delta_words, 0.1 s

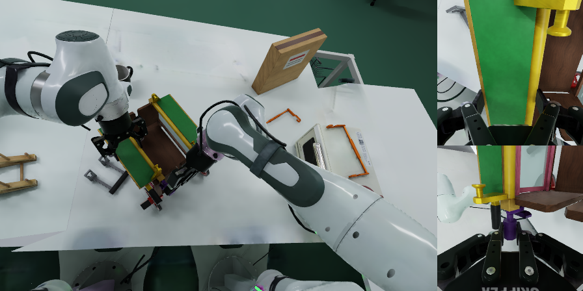R -18 651 163, -55 65 -51, 50 76 42, 21. L -150 645 269, 14 96 -24, 77 5 64, 72. Camera 868, 17 89 43, 98 -19 0

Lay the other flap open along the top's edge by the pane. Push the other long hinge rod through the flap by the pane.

R left 2 away 3 tipnear 1 cw 1 tipleft 3 close 21 L right 3 up 1 near 3 tipaway 0 close 41
